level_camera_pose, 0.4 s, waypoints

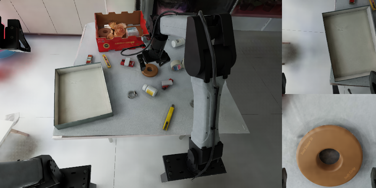R 81 512 526, -8 99 14, 93 2 38, 98. L -321 245 293, -7 88 46, 99 1 14, 98. Camera 556, 5 82 57, 100 -6 0
R520628382492599514593502538098 L420561323493588546599501514098

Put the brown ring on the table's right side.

R520634383493599514593501538098
